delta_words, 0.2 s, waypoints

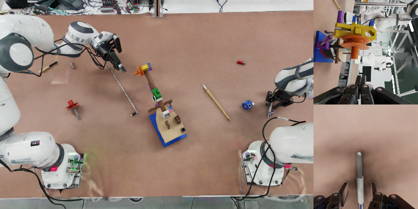R 663 1026 363, -9 97 -23, 93 0 -36, 42. L -175 816 482, 67 1 -74, 5 -100 3, 1. Camera 1042, -1 94 34, 100 1 0

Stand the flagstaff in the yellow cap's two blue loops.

R up 2 near 1 tipnear 1 close 1 L right 1 down 1 away 1 tipaway 1 close 1
